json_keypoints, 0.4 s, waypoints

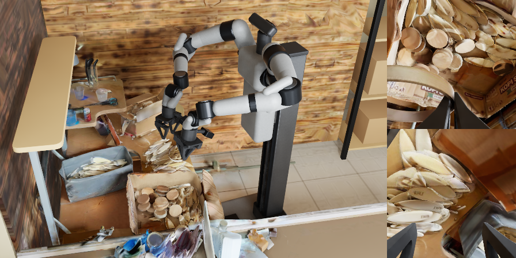R 415 14 188, 9 8 -99, 81 57 12, 59. L 422 254 240, 18 2 -98, -26 96 -3, 4. Camera 838 1498 1267, -28 -78 -56, -94 34 0
{"right": {"points": [404.2, 4.6, 306.8, 382.4, -8.6, 183.0, 447.0, 36.6, 192.3]}, "left": {"points": [400.3, 251.4, 358.1, 419.1, 265.0, 239.8, 425.3, 242.2, 240.5]}}

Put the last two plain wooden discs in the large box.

{"right": {"points": [395.7, -139.5, 324.3, 370.2, -156.1, 201.5, 436.3, -111.9, 207.8]}, "left": {"points": [407.4, 104.4, 335.3, 434.0, 118.1, 218.7, 438.6, 98.7, 219.2]}}
